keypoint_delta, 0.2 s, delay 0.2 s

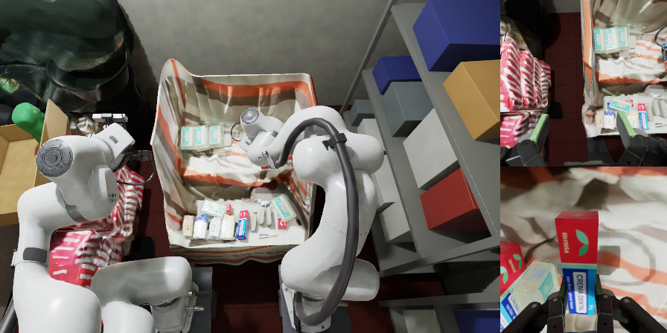R 60 1102 678, 19 97 18, -98 20 -8, 37. L -365 720 421, -2 86 51, 100 1 4, 91. Camera 1125, 0 88 47, 100 0 0

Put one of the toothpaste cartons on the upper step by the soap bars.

R492490509462507508534492514
